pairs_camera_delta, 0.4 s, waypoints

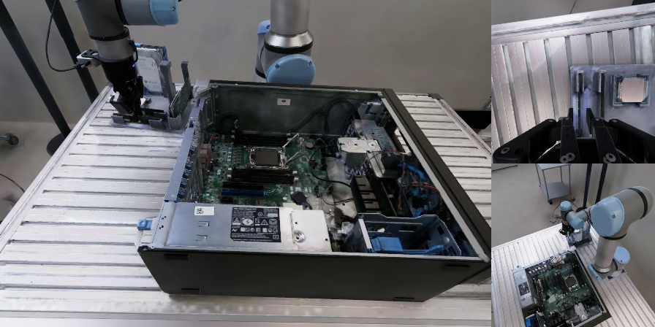R -308 -137 710, -4 69 72, 14 -71 69, 25. Camera 468, 4 -69 -72

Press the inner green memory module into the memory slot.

position x=+0 y=+3 z=+3 rotation rx=+0.0 ry=+0.0 rz=+0.0 grip=-1
